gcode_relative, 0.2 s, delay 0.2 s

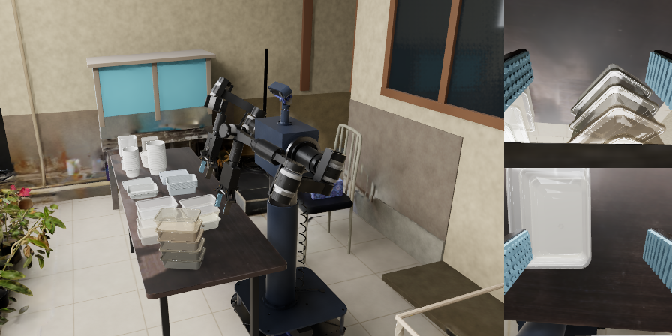R 405 -146 240, 34 3 -94, 7 -100 -1, 83. L 413 133 180, 29 3 -96, -9 100 0, 82. Base. Camera 950 1790 1009, -36 -87 -34, -92 38 0

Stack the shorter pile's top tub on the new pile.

T1 G91 G1 X0.0 Y0.0 Z0.0 A0.0 B0.0 C0.0 S83.9
T2 G91 G1 X0.0 Y0.0 Z0.0 A0.0 B0.0 C0.0 S84.3
